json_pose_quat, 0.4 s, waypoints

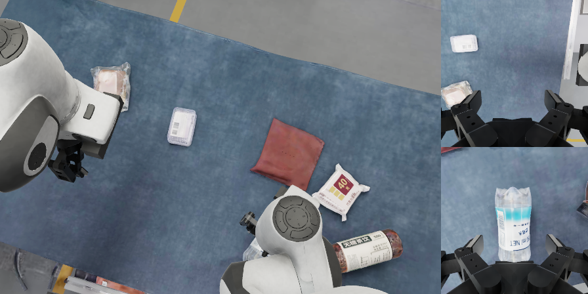R 282 -114 81, 1 2 -100, -38 -93 -2, 85. L 329 240 323, 1 -1 -100, -100 1 -1, 85. Camera 147 -40 1019, 32 8 -94, 25 -97 0
{"right": {"position": [0.282, -0.114, 0.081], "rotation": [0.010, -0.981, 0.192, -0.005], "gripper": 0.085}, "left": {"position": [0.329, 0.240, 0.323], "rotation": [0.001, 0.703, -0.711, 0.007], "gripper": 0.085}}

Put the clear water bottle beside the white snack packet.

{"right": {"position": [0.285, -0.112, 0.025], "rotation": [0.003, -0.982, 0.188, 0.000]}}
